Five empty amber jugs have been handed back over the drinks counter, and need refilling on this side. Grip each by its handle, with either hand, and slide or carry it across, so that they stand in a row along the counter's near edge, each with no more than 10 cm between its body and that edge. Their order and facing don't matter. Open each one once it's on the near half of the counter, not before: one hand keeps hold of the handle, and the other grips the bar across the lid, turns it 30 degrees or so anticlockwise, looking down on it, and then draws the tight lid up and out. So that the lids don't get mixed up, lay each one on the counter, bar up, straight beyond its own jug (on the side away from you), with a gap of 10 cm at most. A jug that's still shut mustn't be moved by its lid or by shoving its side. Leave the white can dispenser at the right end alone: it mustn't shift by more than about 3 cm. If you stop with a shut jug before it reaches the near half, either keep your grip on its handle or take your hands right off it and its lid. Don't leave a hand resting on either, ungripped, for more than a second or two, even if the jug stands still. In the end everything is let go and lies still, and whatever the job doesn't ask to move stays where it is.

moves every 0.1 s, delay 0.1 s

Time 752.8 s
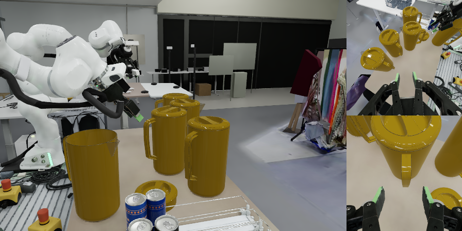C515 R469562466550577540562500422058e360488359 L450533562544579457430500429044e303495585

hold
R502506502
R505513504
R513528510
R519537514
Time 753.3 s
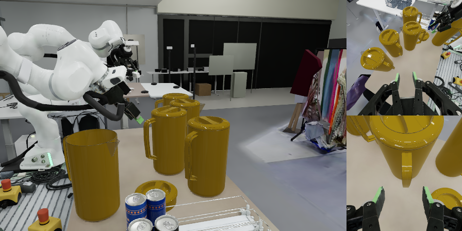C515 R472570468550577540562500422058e365487363 L450533562544579457430500429044e303495585

R519534514
R515524512
R509512507
R505509505
R504504503500500499460
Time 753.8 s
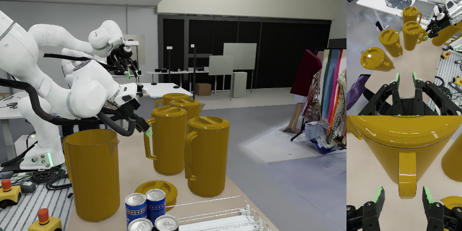C515 R477580472550577540562500422058e374486372 L450533562544579457430500429044e303495584

R503502502500500499460
R501501501500500500460
R501500501500500500460
R501500501500500501465
R501500501500500501475
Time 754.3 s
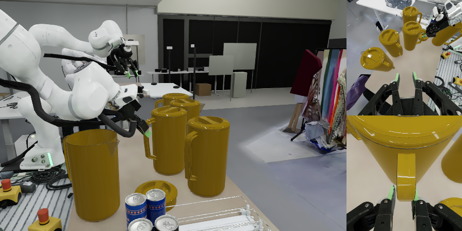C515 R477580472551576540562500422020e375486373 L450533562544579457430500429044e303495584

R501501501500500500480
R501501501500499500480
R501501500500500500480
hold
hold
